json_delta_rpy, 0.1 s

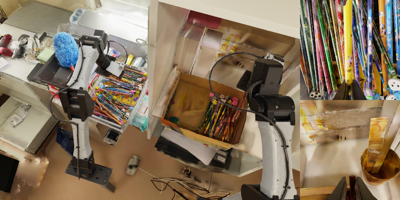R 416 -256 420, 85 -19 -50, -24 -97 -4, 11. L 440 333 195, 19 -21 -96, -95 18 -23, 6. Camera -97 -2 962, 50 13 -86, 28 -96 2

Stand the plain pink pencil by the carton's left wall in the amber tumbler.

{"right": {"grip": 0.00}, "left": {"grip": 0.00}}
